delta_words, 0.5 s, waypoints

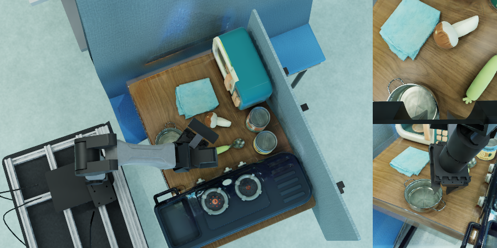R -12 1790 268, 12 88 45, 81 17 -56, 33. Camera 1822, 0 98 20, 100 0 0

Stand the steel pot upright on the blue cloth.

R down 8 away 1 tipnear 1 ccw 1 close 1
